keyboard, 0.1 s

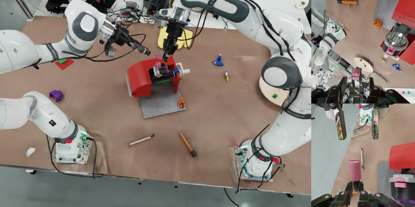R 56 718 596, -28 75 -60, -29 53 80, 12. L -33 675 605, 81 58 -9, -29 53 80, 40. Camera 1110, 1 90 44, 100 -1 0

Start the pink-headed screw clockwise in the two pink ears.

R> x12
